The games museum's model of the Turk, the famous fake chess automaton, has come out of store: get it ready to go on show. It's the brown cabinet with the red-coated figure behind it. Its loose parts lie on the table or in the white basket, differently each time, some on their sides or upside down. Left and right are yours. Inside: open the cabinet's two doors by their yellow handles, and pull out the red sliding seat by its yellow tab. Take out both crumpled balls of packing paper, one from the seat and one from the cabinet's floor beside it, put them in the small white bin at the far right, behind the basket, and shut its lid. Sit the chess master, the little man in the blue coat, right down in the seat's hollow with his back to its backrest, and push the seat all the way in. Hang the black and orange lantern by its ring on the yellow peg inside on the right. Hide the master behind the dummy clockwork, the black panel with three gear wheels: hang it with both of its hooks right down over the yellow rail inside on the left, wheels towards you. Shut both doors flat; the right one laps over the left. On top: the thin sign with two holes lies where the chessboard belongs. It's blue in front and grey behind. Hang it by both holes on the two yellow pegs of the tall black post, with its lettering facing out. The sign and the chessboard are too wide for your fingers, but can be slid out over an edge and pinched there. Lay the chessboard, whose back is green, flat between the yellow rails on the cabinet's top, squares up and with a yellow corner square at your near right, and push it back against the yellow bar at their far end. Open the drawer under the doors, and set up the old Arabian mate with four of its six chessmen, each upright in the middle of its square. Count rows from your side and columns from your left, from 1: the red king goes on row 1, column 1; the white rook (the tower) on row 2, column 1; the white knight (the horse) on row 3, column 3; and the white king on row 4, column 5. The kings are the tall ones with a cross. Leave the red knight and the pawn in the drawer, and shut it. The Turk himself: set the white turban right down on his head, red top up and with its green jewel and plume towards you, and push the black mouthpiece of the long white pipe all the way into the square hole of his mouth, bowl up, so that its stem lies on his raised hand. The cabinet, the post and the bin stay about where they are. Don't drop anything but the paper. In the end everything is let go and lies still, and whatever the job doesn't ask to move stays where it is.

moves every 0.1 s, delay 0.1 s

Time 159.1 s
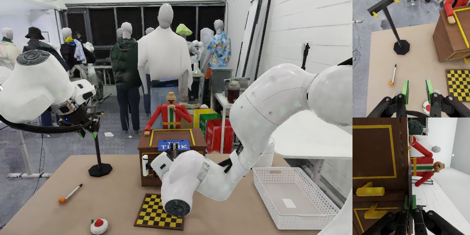C520 R497607458496500600499400500006e579526354 L421583436506582557600499492035e357536296

R500500500500500500494
R500500500500500500494
R500500500500500500494
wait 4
R500493497
R501486494
R501477482
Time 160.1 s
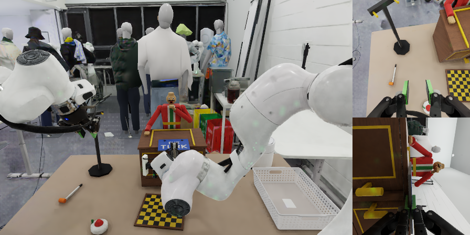C520 R497604458496500600499400500006e579525349 L421583436506582557600499492035e357536296

R502475473
R502485480
R503496495
R502505505
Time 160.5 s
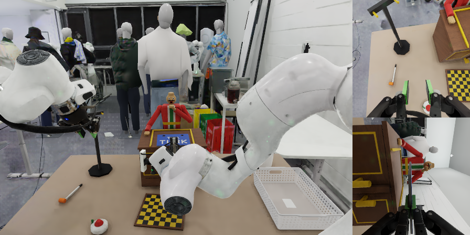C520 R497597450496499600499400499006e579522337 L421583436506582557600499492035e357536296

R500501503
R499498499
hold
hold
